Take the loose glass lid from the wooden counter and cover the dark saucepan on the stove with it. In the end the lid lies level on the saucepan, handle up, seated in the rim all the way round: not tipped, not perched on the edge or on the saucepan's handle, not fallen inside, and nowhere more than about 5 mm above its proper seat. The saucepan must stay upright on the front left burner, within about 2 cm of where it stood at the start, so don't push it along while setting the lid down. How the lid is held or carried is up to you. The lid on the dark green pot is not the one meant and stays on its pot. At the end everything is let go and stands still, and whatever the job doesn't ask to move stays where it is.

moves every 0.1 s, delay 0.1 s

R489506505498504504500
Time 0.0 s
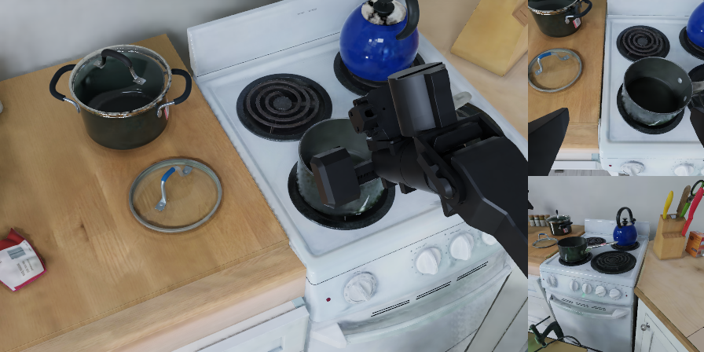C551 R529657394469564570590497543087

R477513510495507507500
R462521516492512512500
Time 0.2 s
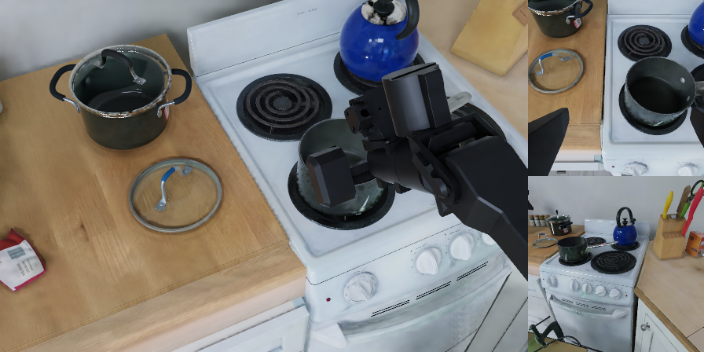C551 R525659396469565570592503539087

R454525520490515515500
R450527521490517516500
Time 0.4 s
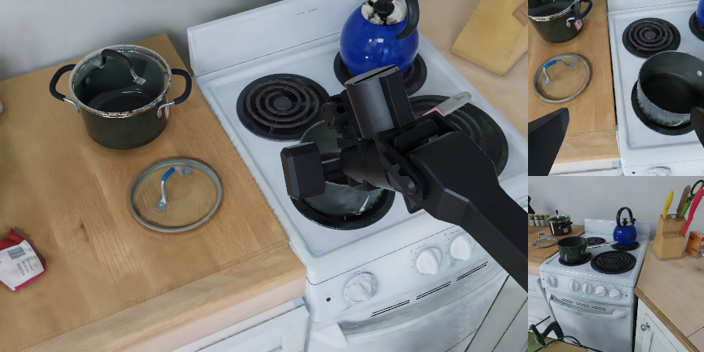C551 R516665400470566568595513529087

R450527521490517516500
R450527521490517516500
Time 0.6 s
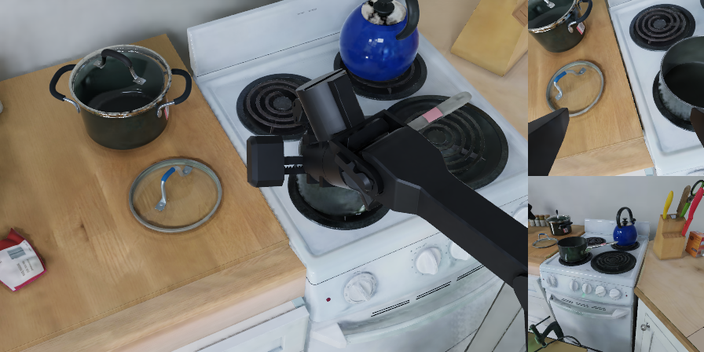C551 R506671404472568567596525515087

R449527521490517516500
R450528521490517516500
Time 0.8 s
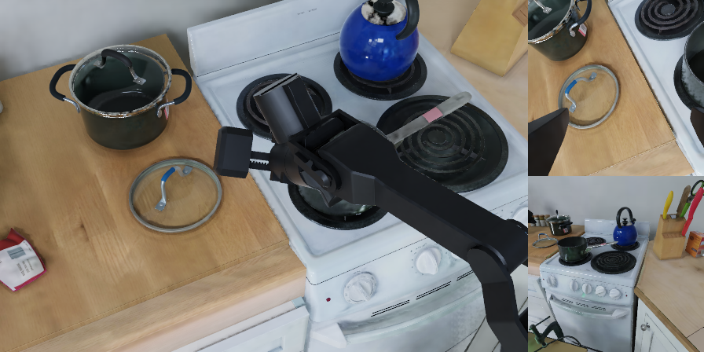C551 R496677408472570566594535502087

R451529520490516516500
R451529520490516516500
